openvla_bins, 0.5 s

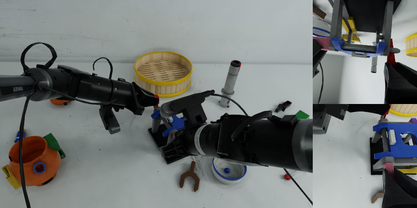R 56 84 524, -28 16 95, 90 -29 32, 12. L -11 -11 594, 81 15 57, -42 -54 73, 13. Camera 515, 1 -74 -67

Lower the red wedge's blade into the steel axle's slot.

128 128 128 128 128 128 84 128 128 126 127 129 128 99
